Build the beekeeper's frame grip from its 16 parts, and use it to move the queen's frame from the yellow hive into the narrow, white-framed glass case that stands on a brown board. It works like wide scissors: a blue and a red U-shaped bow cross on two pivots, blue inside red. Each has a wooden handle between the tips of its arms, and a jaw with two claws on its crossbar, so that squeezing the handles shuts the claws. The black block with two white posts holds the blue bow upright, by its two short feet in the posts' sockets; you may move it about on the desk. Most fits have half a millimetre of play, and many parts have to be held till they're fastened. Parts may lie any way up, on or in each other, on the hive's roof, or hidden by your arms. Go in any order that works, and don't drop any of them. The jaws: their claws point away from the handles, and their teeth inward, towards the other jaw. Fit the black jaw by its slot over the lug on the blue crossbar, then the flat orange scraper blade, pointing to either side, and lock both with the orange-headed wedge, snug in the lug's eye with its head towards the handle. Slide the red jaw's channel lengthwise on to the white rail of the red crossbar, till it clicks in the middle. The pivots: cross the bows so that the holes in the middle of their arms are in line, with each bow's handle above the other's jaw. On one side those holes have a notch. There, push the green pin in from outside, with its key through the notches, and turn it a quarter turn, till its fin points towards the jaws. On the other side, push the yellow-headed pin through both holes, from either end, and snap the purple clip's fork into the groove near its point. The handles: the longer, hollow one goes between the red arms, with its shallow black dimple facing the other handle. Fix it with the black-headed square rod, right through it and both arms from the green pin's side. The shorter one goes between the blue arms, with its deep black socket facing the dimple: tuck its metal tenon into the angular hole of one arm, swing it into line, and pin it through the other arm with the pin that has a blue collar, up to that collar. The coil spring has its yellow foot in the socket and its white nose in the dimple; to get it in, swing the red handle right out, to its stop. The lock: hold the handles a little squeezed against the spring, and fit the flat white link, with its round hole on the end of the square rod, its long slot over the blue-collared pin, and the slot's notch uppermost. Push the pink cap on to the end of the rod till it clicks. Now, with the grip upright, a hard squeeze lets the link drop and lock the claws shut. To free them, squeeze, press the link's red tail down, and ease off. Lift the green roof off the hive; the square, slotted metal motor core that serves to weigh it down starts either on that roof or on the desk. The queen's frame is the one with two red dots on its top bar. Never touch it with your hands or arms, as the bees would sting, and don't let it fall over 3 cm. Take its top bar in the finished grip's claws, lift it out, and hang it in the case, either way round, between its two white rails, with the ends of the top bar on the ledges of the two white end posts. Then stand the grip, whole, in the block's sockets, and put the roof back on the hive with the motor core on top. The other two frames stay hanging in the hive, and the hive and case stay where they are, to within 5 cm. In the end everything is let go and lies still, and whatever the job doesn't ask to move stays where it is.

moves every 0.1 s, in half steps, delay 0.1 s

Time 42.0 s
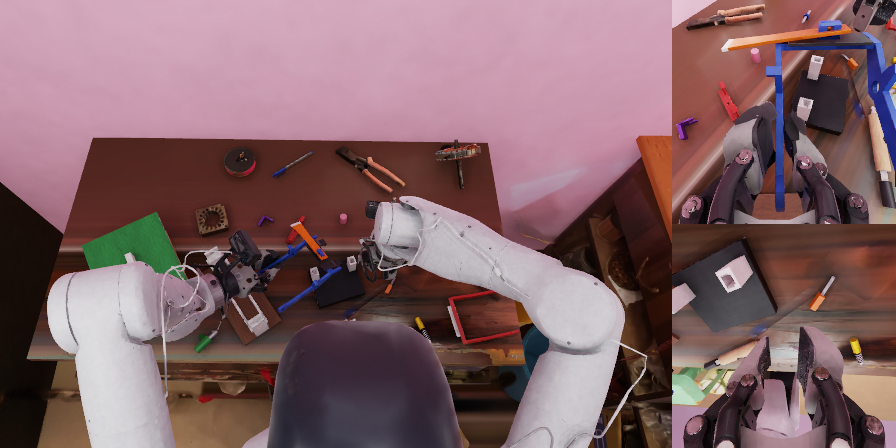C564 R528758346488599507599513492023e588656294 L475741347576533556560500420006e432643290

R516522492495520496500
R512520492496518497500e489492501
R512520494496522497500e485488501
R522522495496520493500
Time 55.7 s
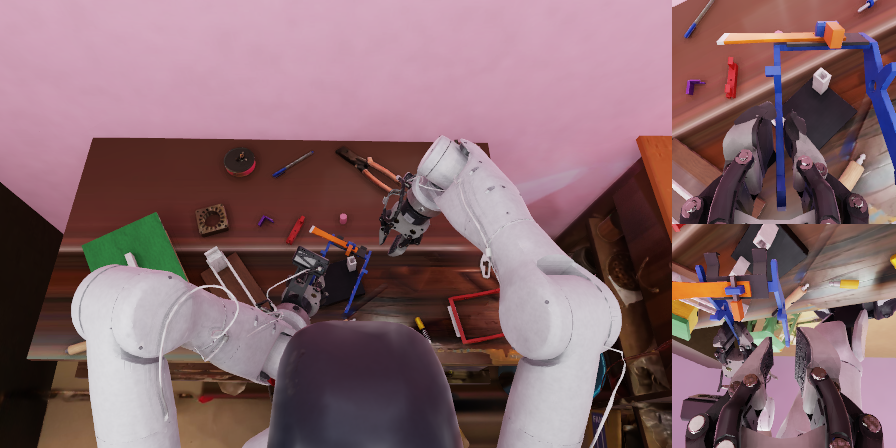C564 R531730349462592486584527453019e574640288 L496740342526551582592513463006e442637287

R538498499 L501490502483488497494
R537500497 L505486504487490496494e481488489
R532500497 L502488504489490497494e483494493
R517500498 L501490502480484497494
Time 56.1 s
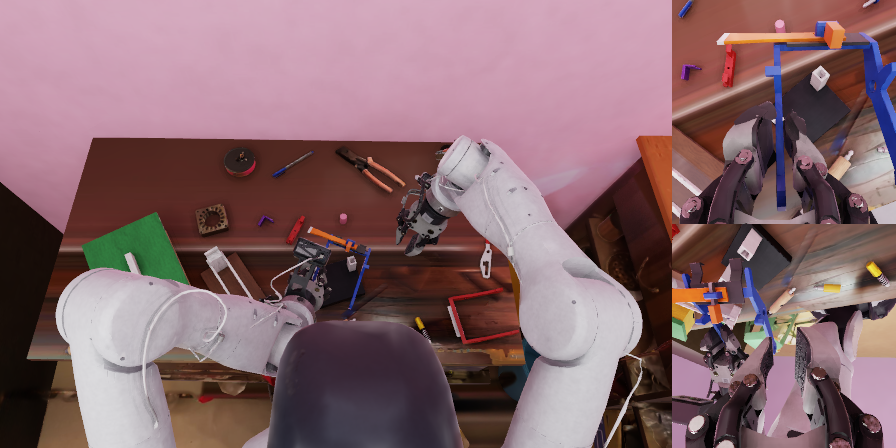C564 R538730349461591486584528453019e579641288 L495740342520560578595508469006e440633285

R506500499 L503488501473480496494
L505482506473480496494
L505482504470480495494
L505482504470478495494
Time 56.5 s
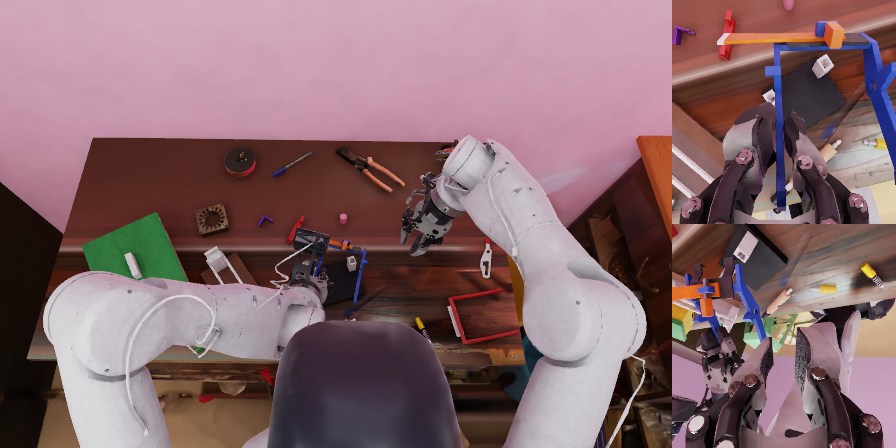C564 R539730349461591486583528453019e581641288 L495739341510578562599500484006e438631282

Re512504501 L505480506473478496494
Re512506501 L505484506470478495494
R495500498 L505486504470478495494
R496500500 L505484504471478497494
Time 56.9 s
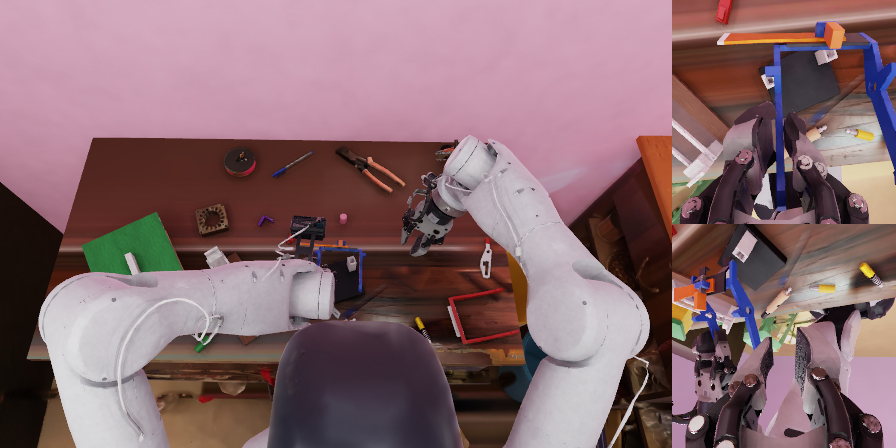C564 R539729349461591486583528453019e582641288 L495738341504588547600496498006e438630282

L505488502470480495494
L505490504470478495494
L501490502469478496494e537498501
L504492503469478496494e543498500
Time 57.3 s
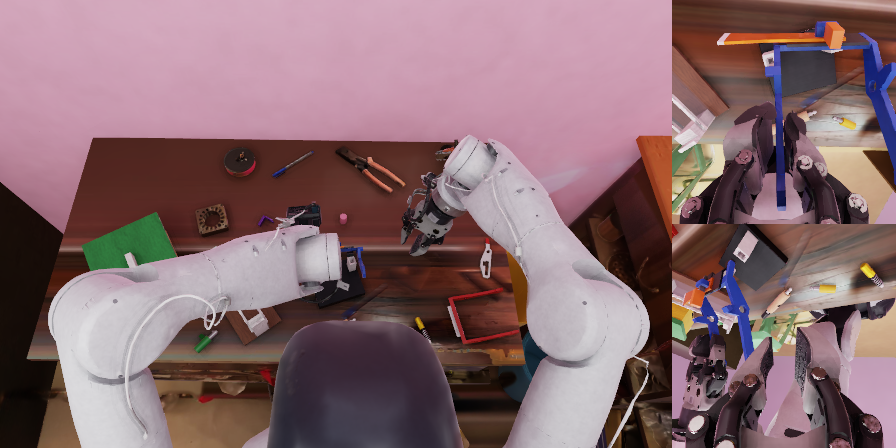C564 R539729349461591486583528453019e582641288 L495737339501597524599495514006e441631283

L497488508472478499494
L499492507471478497494
L501498502469478496494
L500500504481486498494e530512507
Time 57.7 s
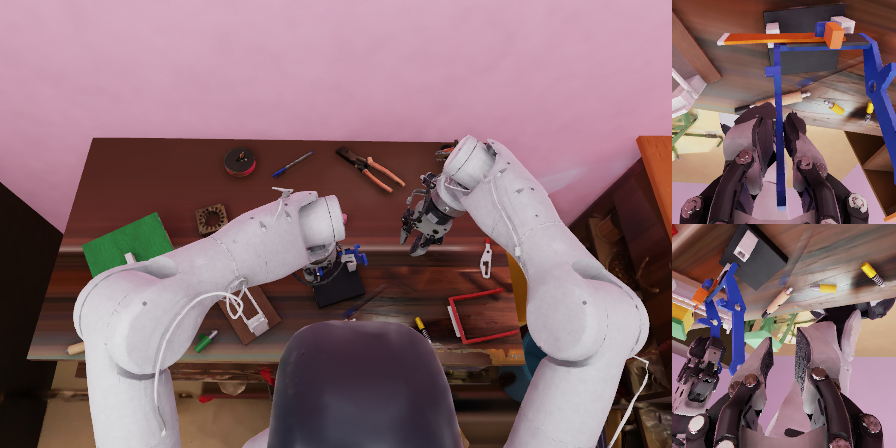C564 R538730349461591486583528453019e582641288 L495735339501600502595498530006e447632284

L499502507496496500494e523500497
L499498503
hold
hold
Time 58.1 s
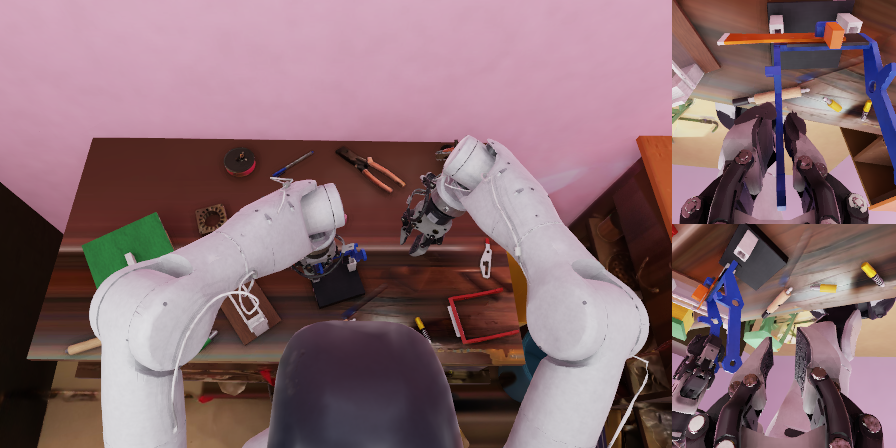C564 R538730349461591486583528453019e582641288 L495735339501600500595499532006e449633285

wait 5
L497504499503498496494
L495508496504498491494
L492510493505500488494
L491510491505500488494e482484487
L495510494504500494494e501486488
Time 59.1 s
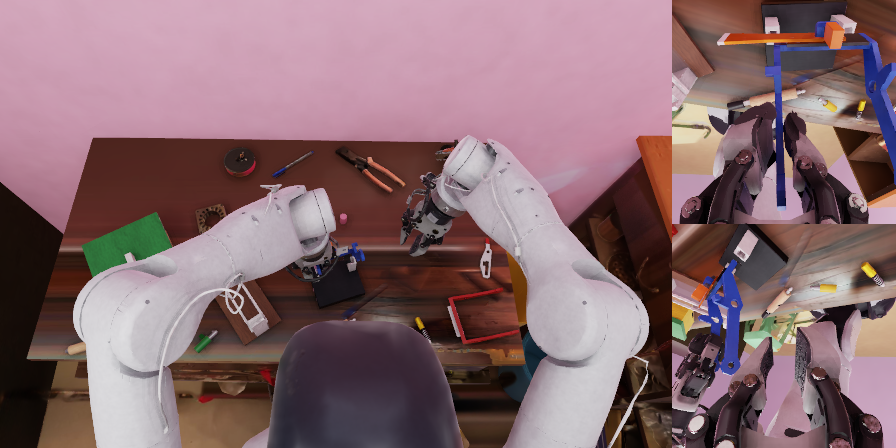C564 R538730349461591486583528453019e582641288 L495737339509599504594490532006e446632284

L490510498
L496510500
L497512499
L494510496
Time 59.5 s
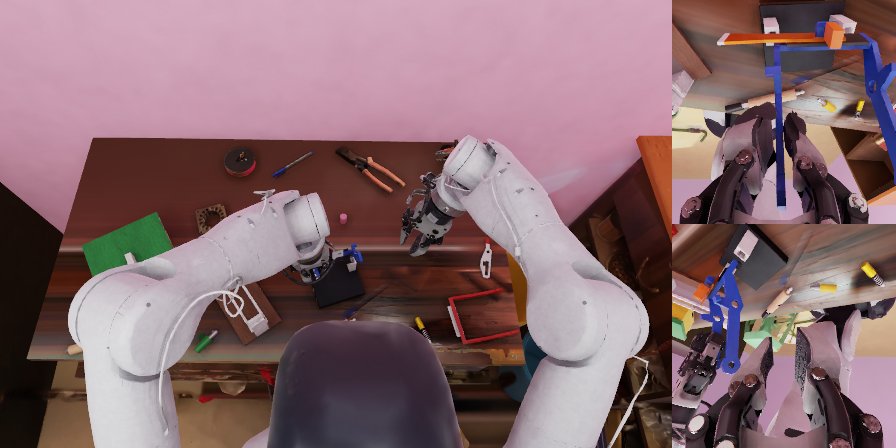C564 R538730349461591486583528453019e582641288 L494738339509599505594490532006e446631283

L488506495
L495504498497500504494
L504502503496500509494e539500498
L509502504497500513494e554504499
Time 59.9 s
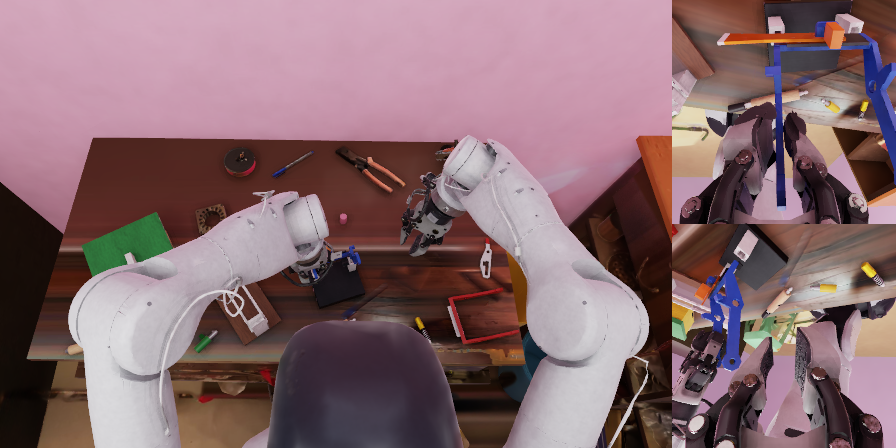C564 R538730349461591486583528453019e582641288 L494739338507600503594493532006e448631283

L508502507498500514494
L504500507499498507494
L500502504
L496502502
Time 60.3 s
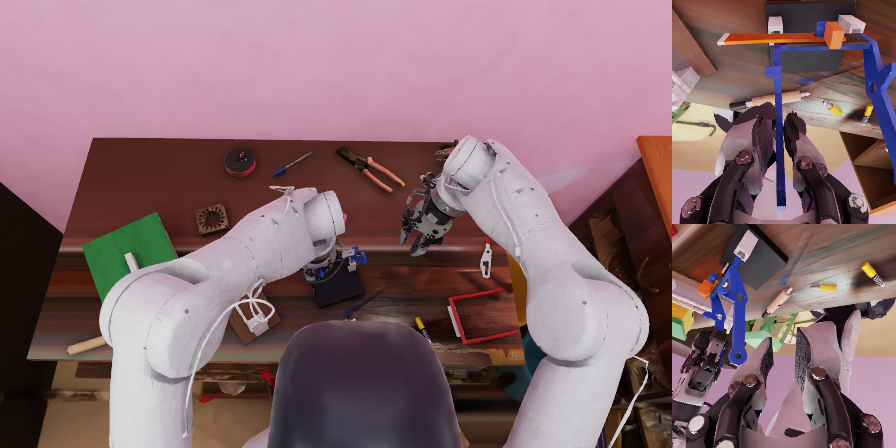C564 R538730349461591486583528453019e582641288 L495739339501600502595498533006e454632283

L498502501
hold
hold
L496502502
L496502502
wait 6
L502504499
L504508500
L505512497
L505514497e517502498
